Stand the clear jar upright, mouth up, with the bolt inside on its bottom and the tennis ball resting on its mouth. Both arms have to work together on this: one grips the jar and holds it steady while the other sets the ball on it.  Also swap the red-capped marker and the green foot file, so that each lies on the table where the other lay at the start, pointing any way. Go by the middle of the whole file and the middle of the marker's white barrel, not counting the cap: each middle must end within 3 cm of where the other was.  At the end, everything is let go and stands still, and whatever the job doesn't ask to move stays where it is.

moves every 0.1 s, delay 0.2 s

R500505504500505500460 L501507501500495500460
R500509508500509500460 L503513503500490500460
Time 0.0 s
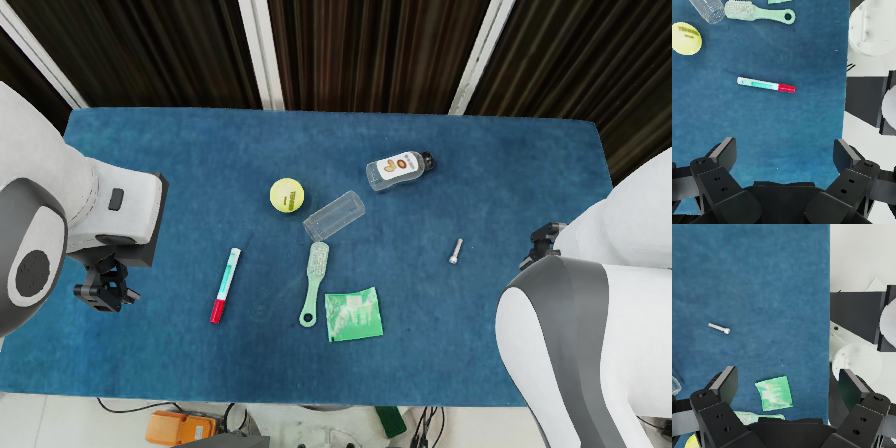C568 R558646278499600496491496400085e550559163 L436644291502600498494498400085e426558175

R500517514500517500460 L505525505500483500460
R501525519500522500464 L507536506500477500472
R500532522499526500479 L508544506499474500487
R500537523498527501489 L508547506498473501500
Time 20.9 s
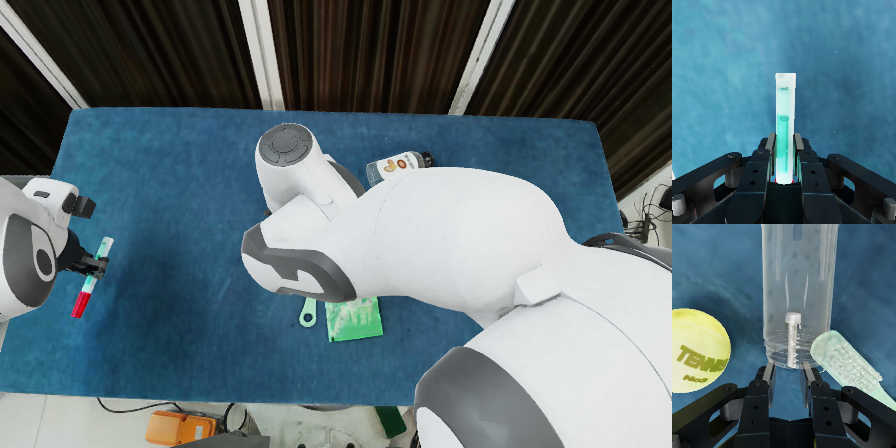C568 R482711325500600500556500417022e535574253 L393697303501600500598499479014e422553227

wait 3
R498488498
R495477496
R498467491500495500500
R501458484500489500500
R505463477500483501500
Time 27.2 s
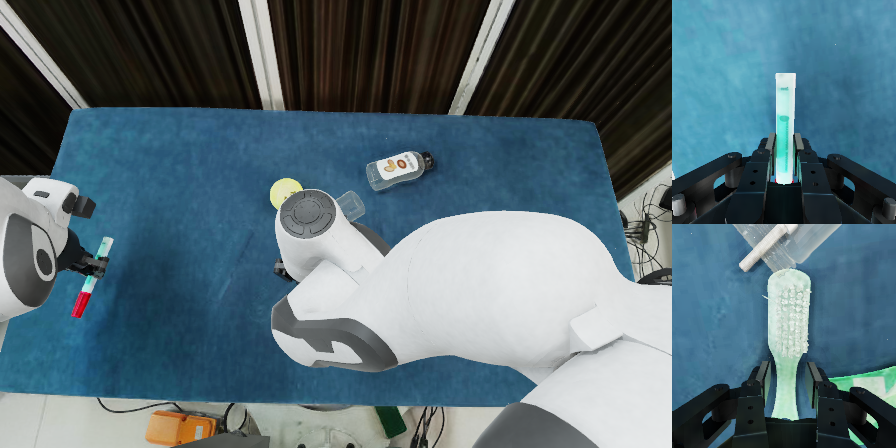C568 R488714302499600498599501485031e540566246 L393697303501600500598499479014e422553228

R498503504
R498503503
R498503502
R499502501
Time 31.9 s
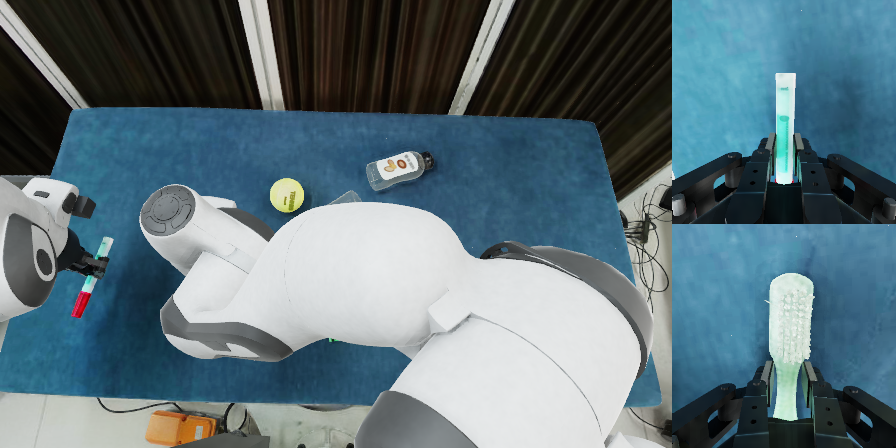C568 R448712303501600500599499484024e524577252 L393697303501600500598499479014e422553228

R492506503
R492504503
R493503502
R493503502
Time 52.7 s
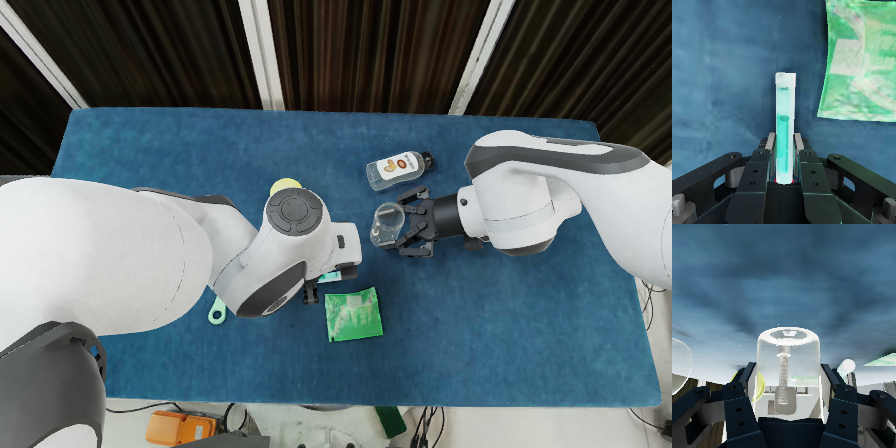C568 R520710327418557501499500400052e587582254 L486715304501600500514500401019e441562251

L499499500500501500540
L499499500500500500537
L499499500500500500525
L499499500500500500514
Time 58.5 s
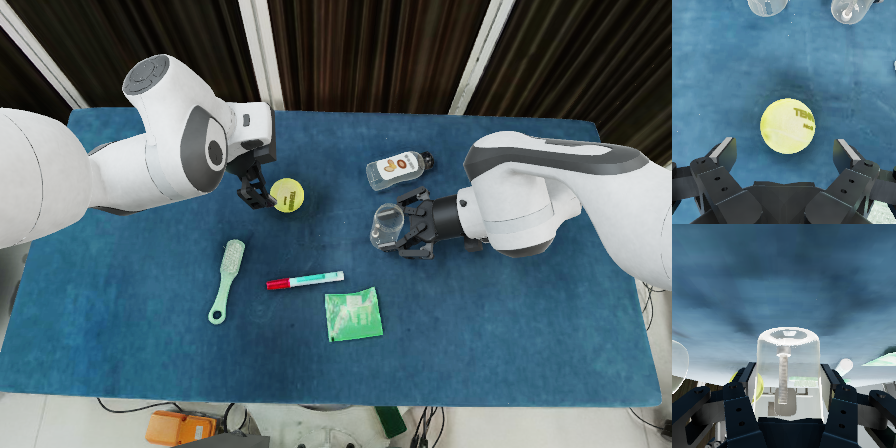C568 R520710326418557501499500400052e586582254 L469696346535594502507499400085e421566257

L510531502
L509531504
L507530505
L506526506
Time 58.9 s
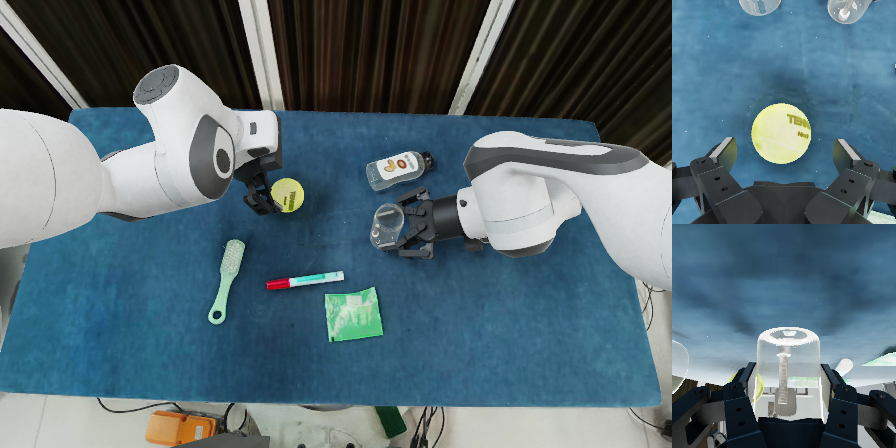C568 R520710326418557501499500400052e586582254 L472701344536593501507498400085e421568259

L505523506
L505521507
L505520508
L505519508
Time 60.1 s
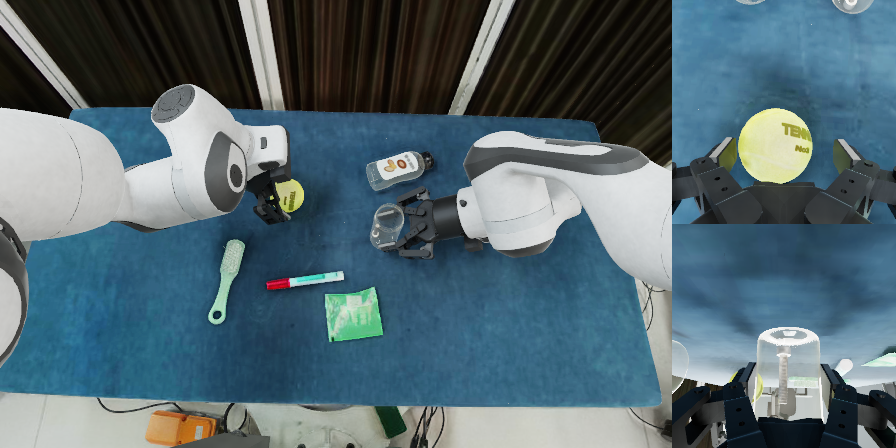C568 R520710326418557501499500400052e586582254 L474709343536593501507498400085e421572265

L503511508
L503508505
L502504503
hold
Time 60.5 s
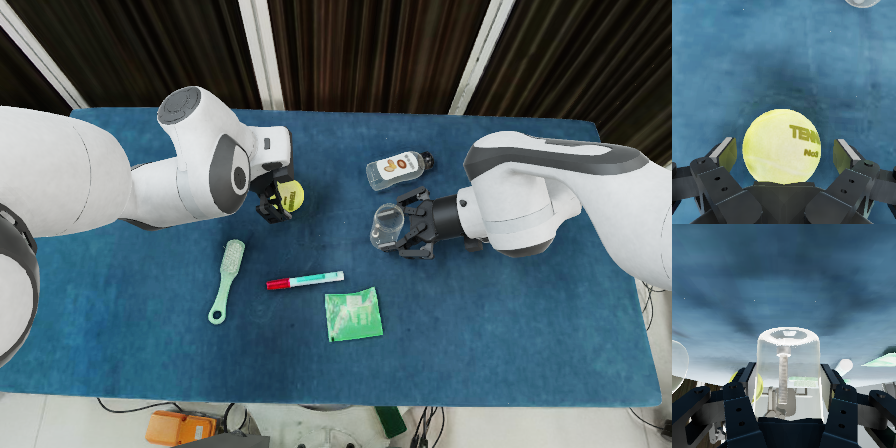C568 R520710326418557501499500400052e586582254 L475711345535594502507499400085e422574266

L498498500
L498497499
L498497499
L498497498
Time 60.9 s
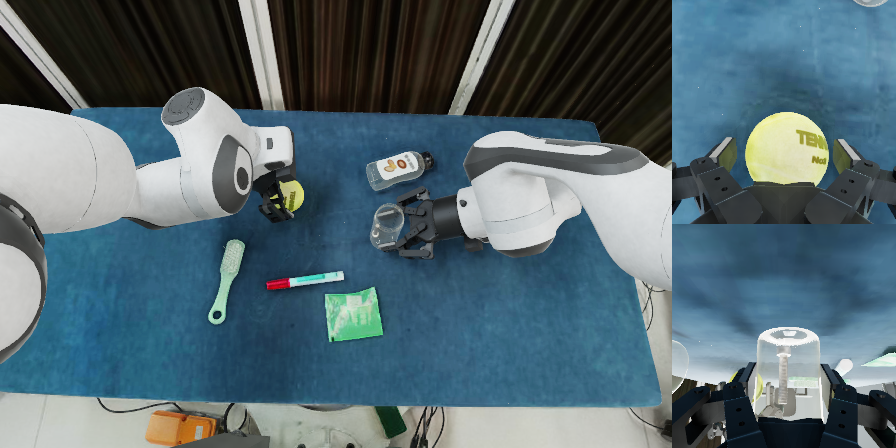C568 R520710326418557501499500400052e586582254 L476713346535594502508499400085e422575268

L498497498
L498497498
L499497498
L499497498
L499497498
L499498498
L499499497
L499499496
L499500496
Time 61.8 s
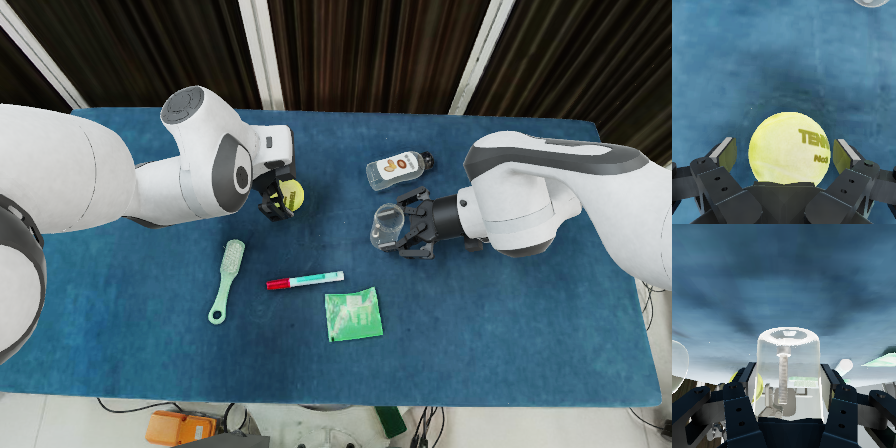C568 R520710326418557501499500400052e586582254 L475712346535594503508500400085e422575268

L499500496
L499500497500500500460
L499500498500500500460
L499500499500500500460
L500500500500500500460
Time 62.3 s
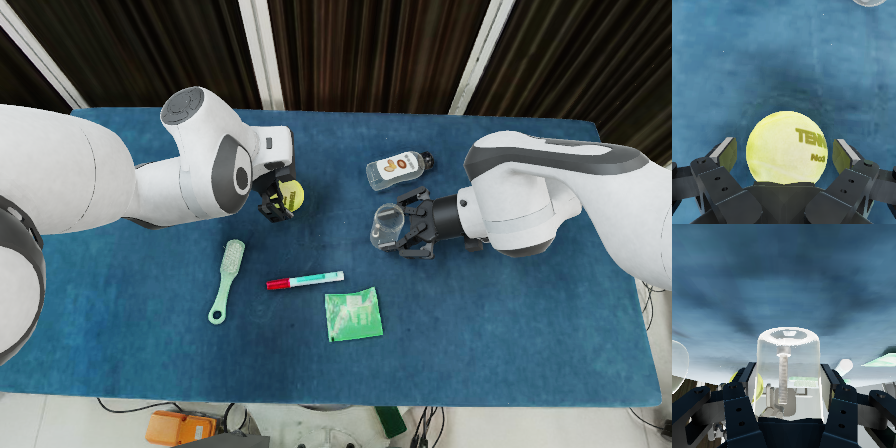C568 R520710326418557501499500400052e586582254 L475712346535594502507500400077e422575267

L500500500500500500460
L500500500500500500460
L500500501500500500460
hold
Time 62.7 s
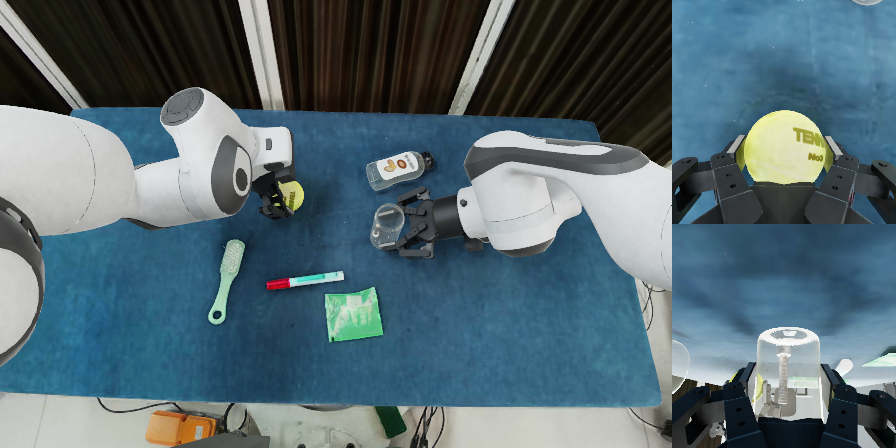C568 R520710326418557501499500400052e586582254 L475712345534594502507500400064e422574267

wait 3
L507487498
L513474496
L524454491
L532438486
L536428482
L536424479
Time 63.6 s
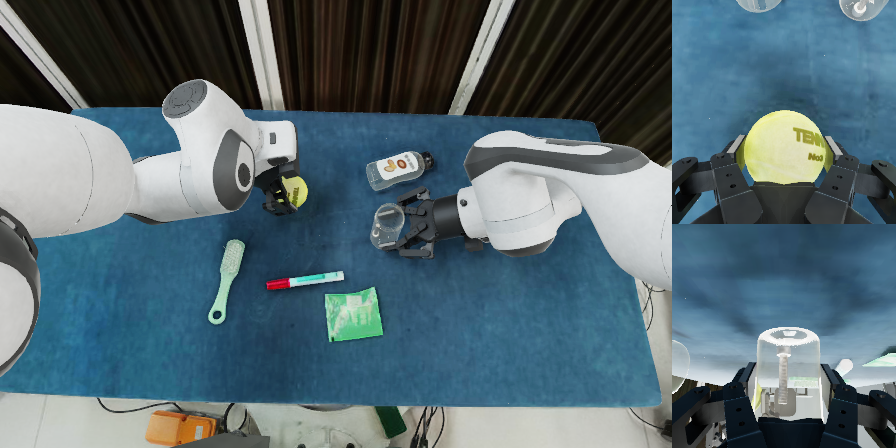C568 R520710326418557501499500400052e586582254 L478706345534594502507500400064e424571263

L541430476
L546438474
L549459473
L550477474
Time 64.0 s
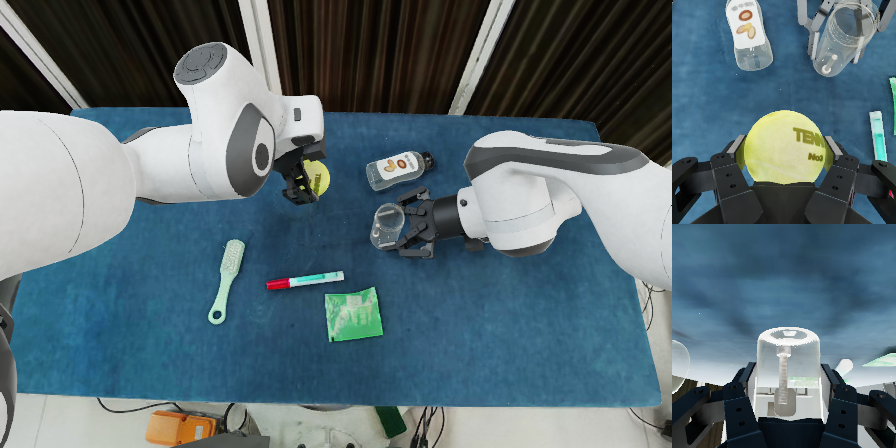C568 R520710326418557501499500400052e586582254 L490684341534594502507500400064e429562251

L550490476
L538498482
L538500485
L540500487
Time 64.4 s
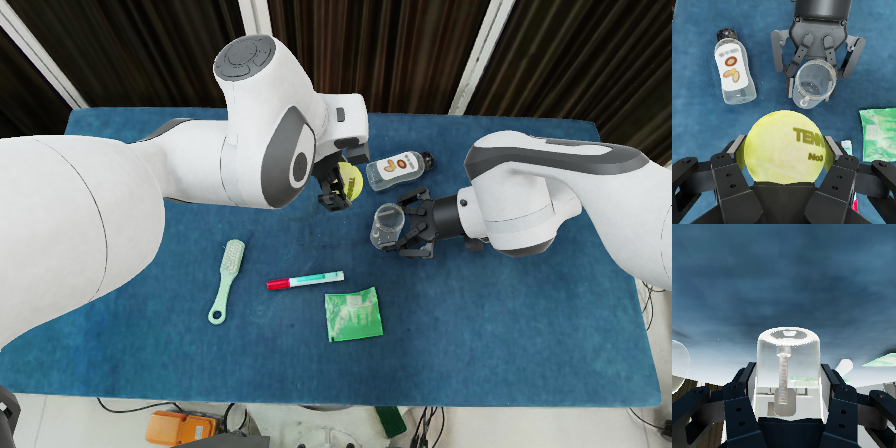C568 R520710326418557501499500400052e586582254 L503675333532595502507500400064e435558243

L543500487
L541501489
L534508492
L527513496
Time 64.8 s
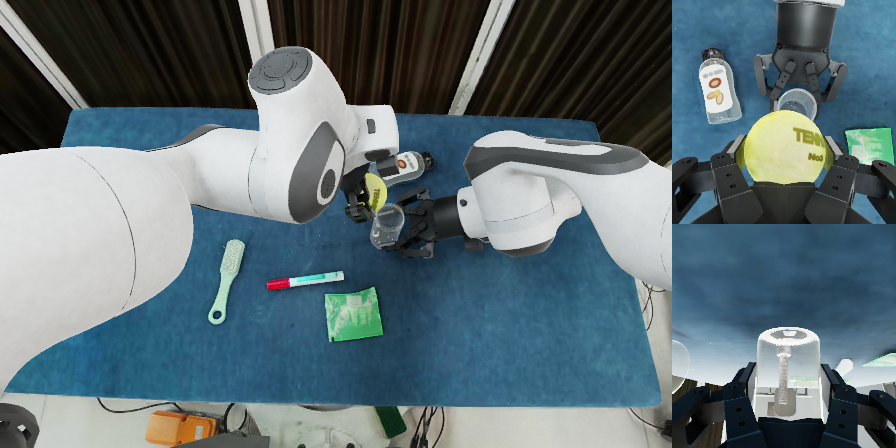C568 R520710326418557501499500400052e586582254 L513675328533594501508499400064e437558242

L522518499
L519520501
L516517502
L513516504
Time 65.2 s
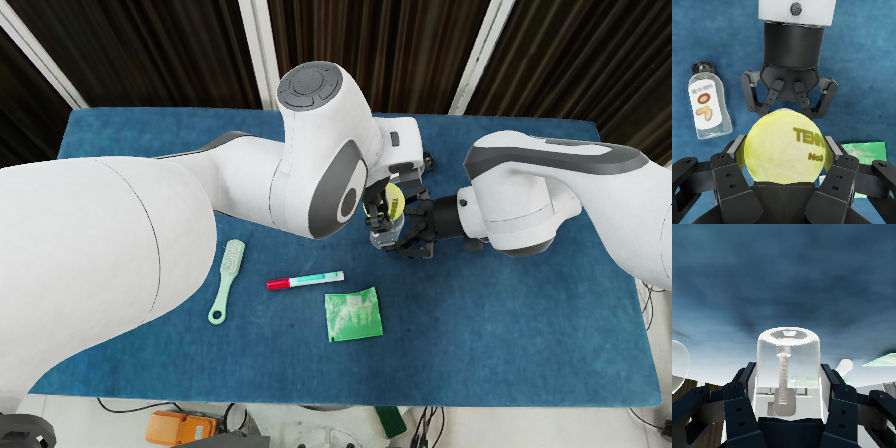C568 R520710326418557501499500400052e586582254 L519676325532595502507500400064e439558243

L511515505
L509515505
L509515505
L509515505
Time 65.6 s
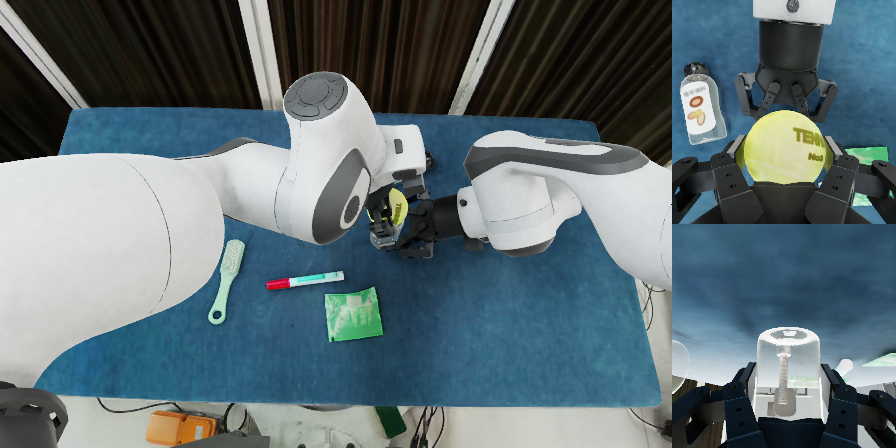C568 R520710326418557501499500400052e586582254 L520680325533594502507499400064e439559245

L509514504
L509511504
L509509504
L509507504
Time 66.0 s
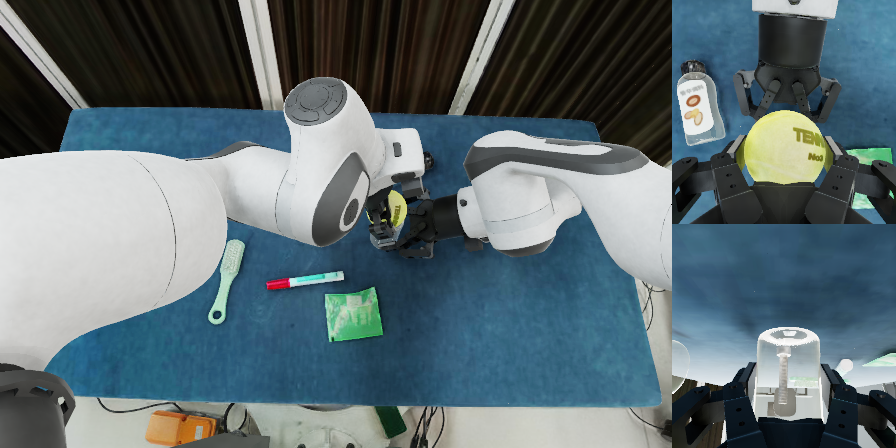C568 R520710326418557501499500400052e586582254 L520682325533594502507499400064e439560247

L509506504
L509506505
L508506504
L506505503
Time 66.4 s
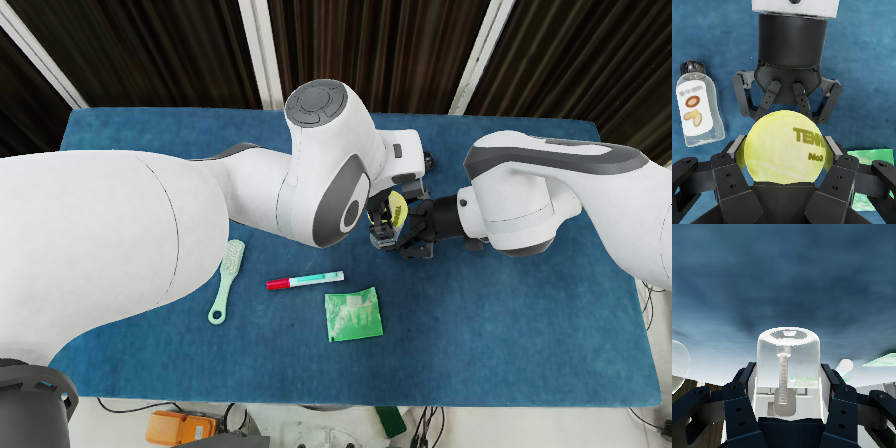C568 R520710326418557501499500400052e586582254 L521683325533594502507500400064e439561248

L504502503
L502501503
L501500502
hold
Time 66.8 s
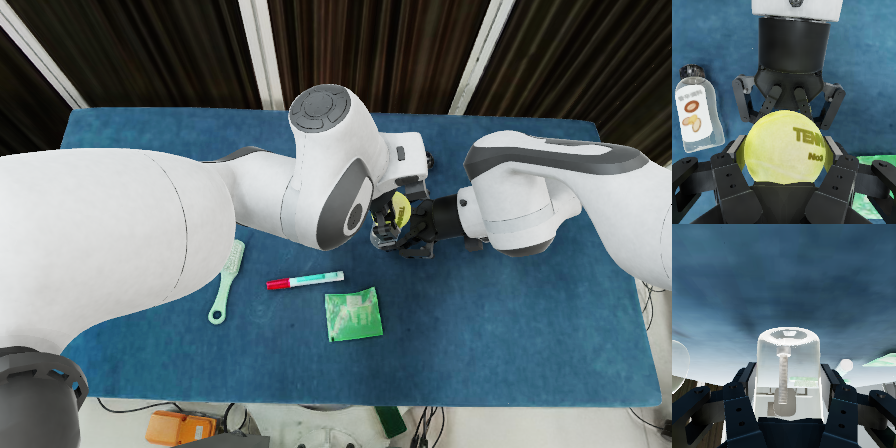C568 R520710326418557501499500400052e586582254 L522684325534594503508500400064e440562249

hold
hold
hold
hold
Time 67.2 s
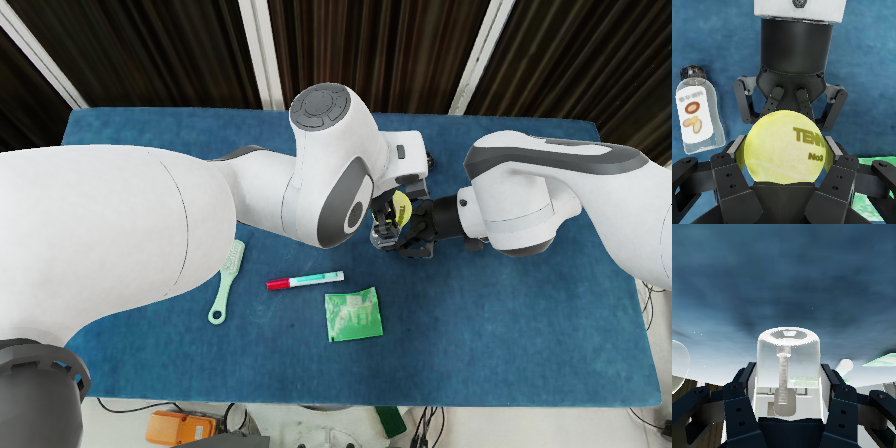C568 R520710326418557501499500400052e586582254 L523684326535594502508500400064e440562250

hold
L499499500500500500521
L499499500500500500521
L499499499500500500521
L499499499500500500516
hold
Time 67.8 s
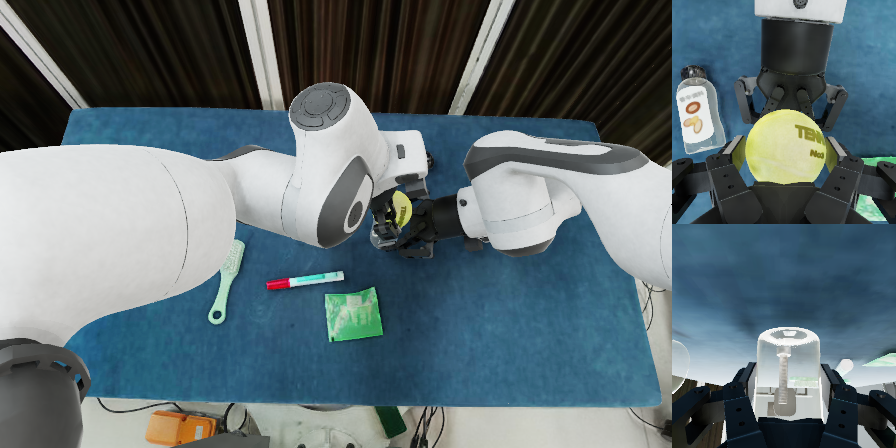C568 R520710326418557501499500400052e586582254 L523684326535594503508500400075e440562250

hold
hold
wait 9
R500500500500500500533
R500500500500500500533
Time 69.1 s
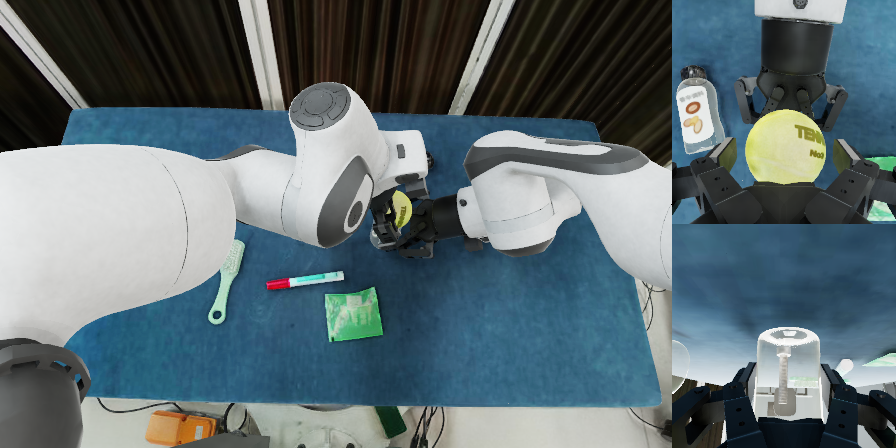C568 R520710326418557501499500400052e586582254 L523684326535594502508500400084e440562250

R500500500500500500533
R500499501500500500527
R501498502501500499515
R502497503
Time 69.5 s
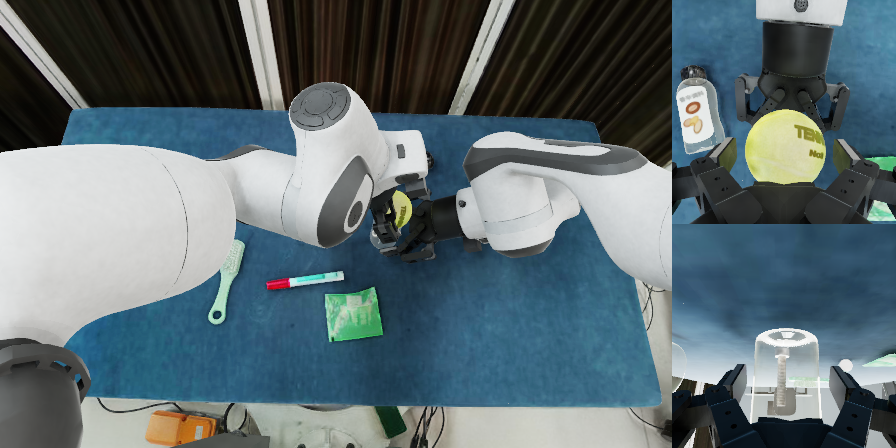C568 R519710326418557500499499400077e587582254 L523684326535594502508500400084e440562250

R502496502
R502497501
R502498499
R502498498
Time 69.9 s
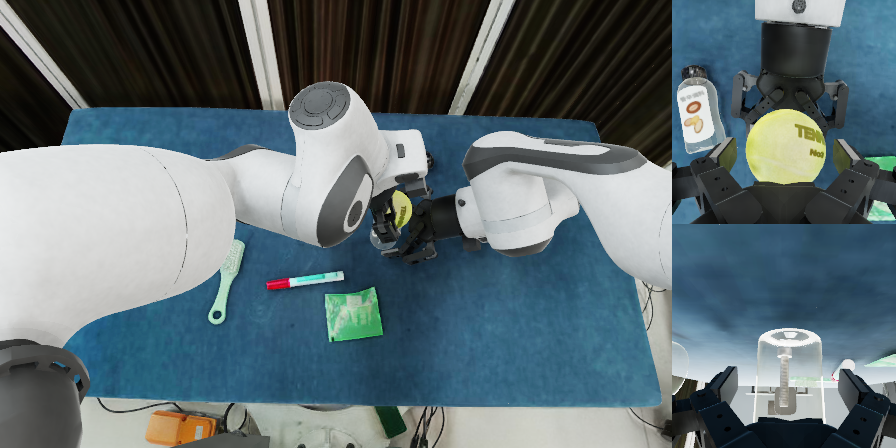C568 R519710327418557501499500400085e587582255 L523684326535594502508500400084e440562250

R502498498
R502498498
R502498498
R512491497 L497488500
R521485497 L493477500
R537474496 L486459499
R549466493 L480445499
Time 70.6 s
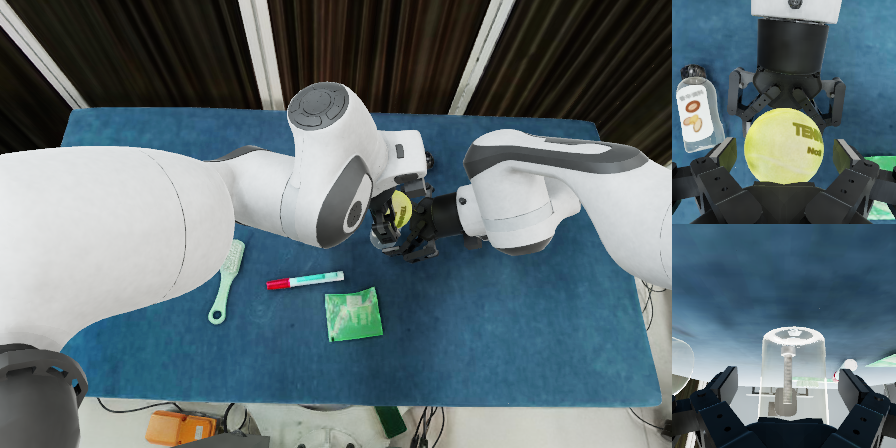C568 R520709328418557502498501400085e587581254 L522683326535594502508499400084e440561248

R549467491 L479446498
R543470491 L481452498
R525482491496500500500 L488470498
R509491491496499500500 L494487498
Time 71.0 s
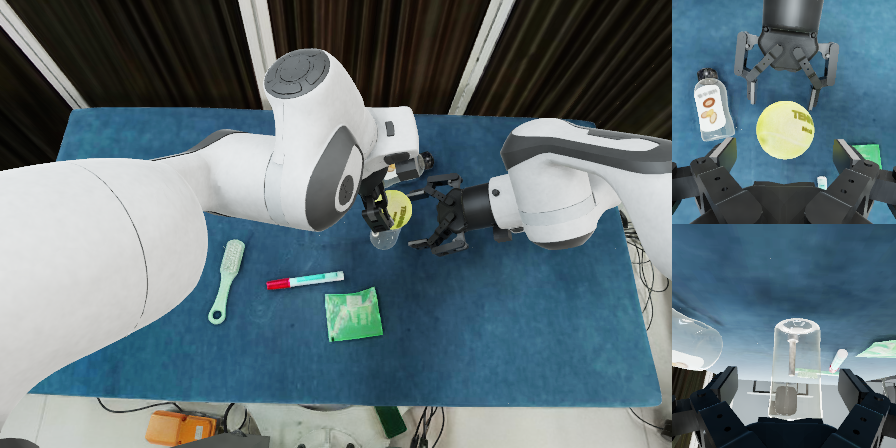C568 R533701328418557503498503400085e587576248 L518669326535593502508499400084e439557239

R500498491496499500500 L499499499
R496501491496499501500 L501504500
R497502491496499501500 L501503502
R497502492496499501500 L502502503
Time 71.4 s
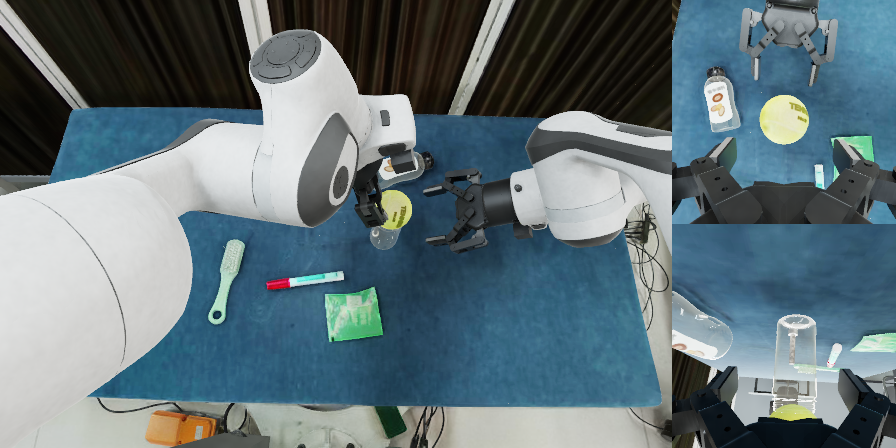C568 R538697328418558504498503400085e587574245 L515663325534594503508500400084e439554232

R498501493497499500500 L502501504
R499501496 L503501503
L503501503
L503501503
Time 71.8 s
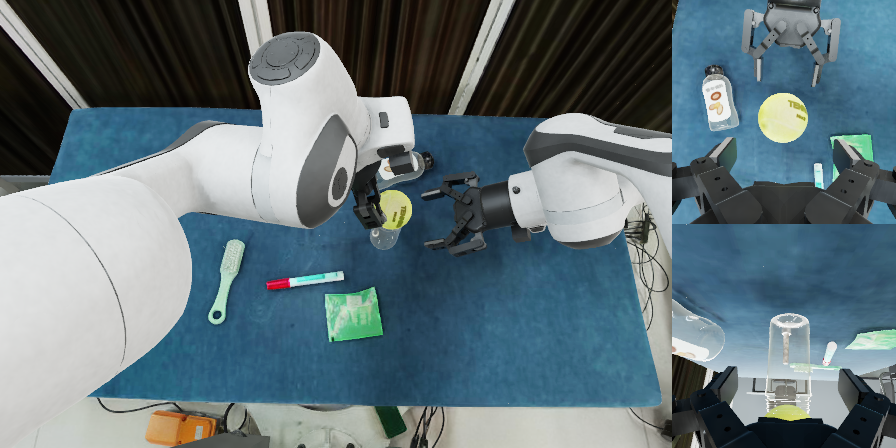C568 R537697326418557501499501400085e587574245 L515664325534594503508500400084e439554232

L503501503
L503501503
L503500503
L503500503
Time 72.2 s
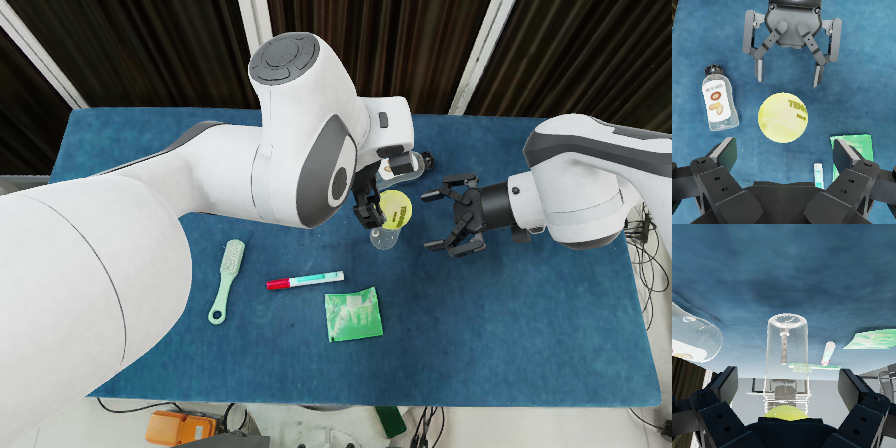C568 R537698326418557501499500400085e587574245 L515664325534594502508500400084e439554232

L503499502
L502499502
hold
hold
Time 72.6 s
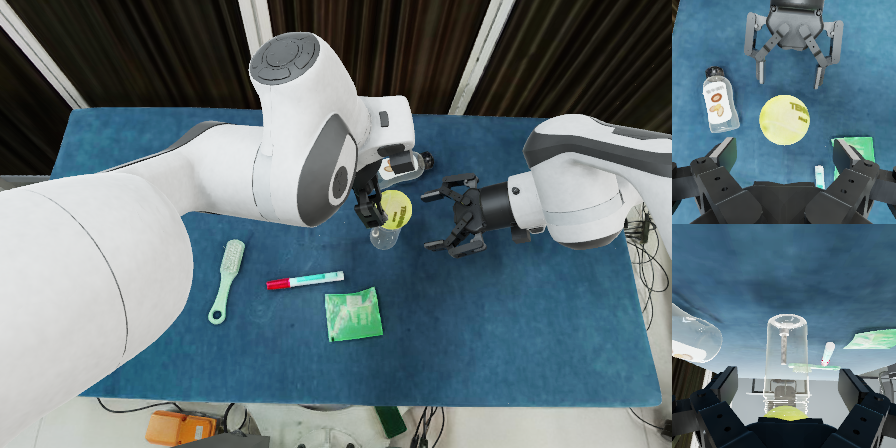C568 R537698326418557501499500400085e587574245 L515664325535594503508500400084e439554233

hold
hold
hold
hold
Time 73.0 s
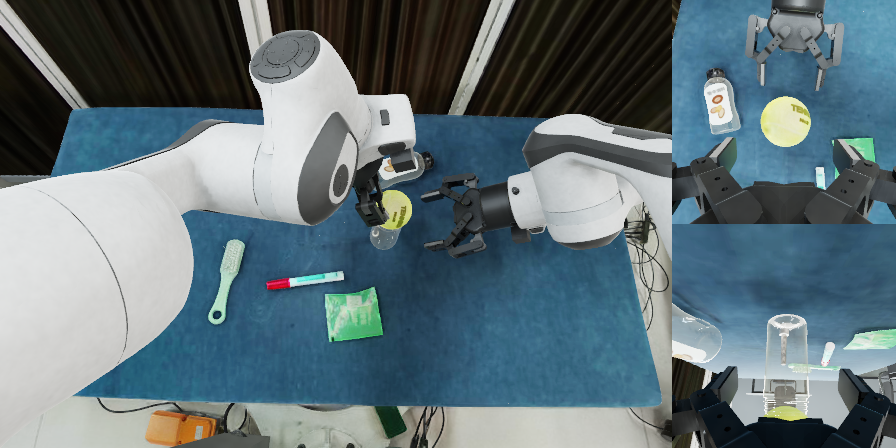C568 R537698326418558501499500400085e587574245 L516664326535594503508500400084e439555233

hold
hold
hold
hold
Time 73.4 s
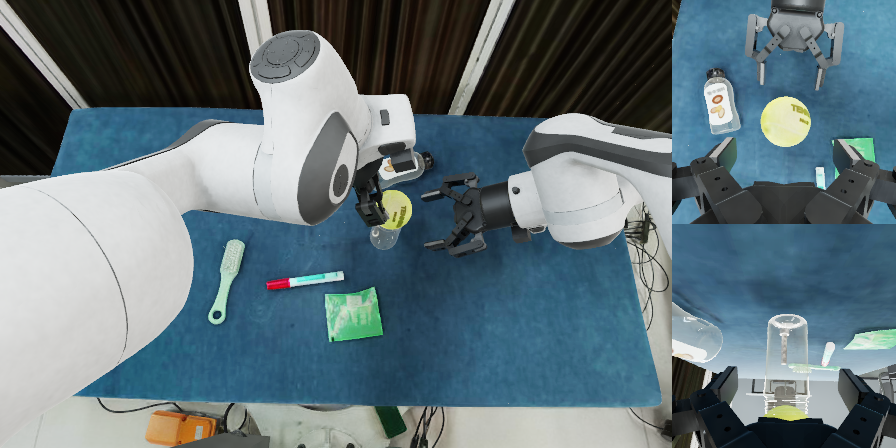C568 R537698326418558501499500400085e587573245 L516664326535594503508500400084e439555233

hold
hold
hold
hold
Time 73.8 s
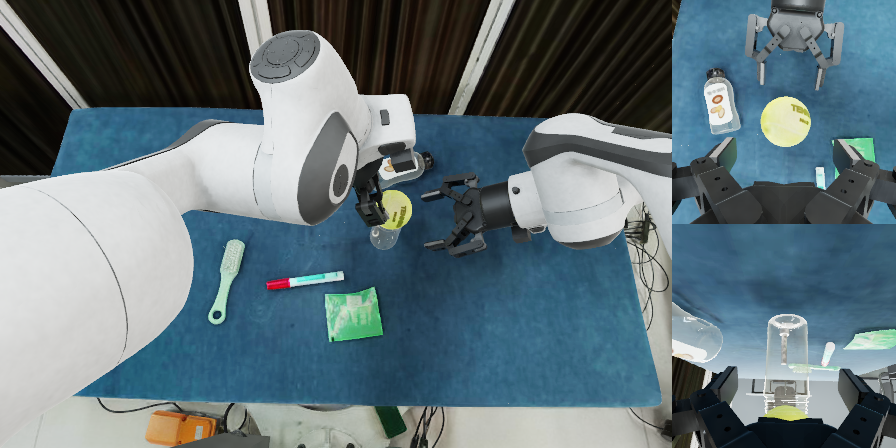C568 R537698326418558501499500400085e587573245 L516664326535594503508500400084e439555233

hold
hold
hold
hold
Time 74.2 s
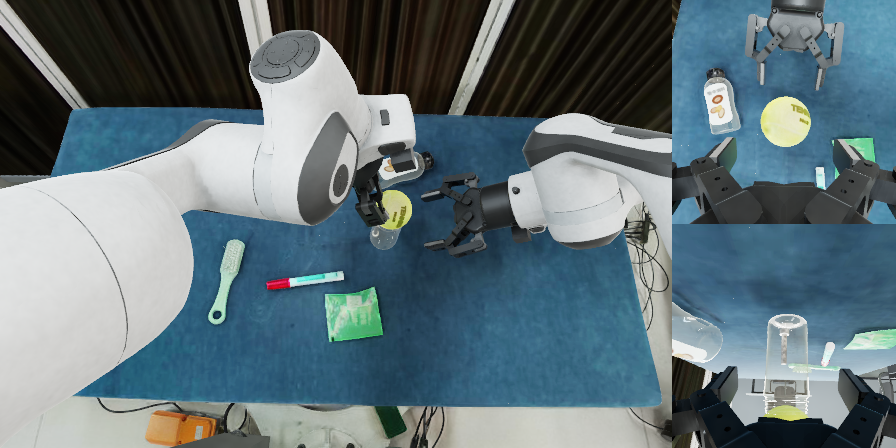C568 R537698326418558501499500400085e587573245 L516664326535594503508500400084e439555233

done
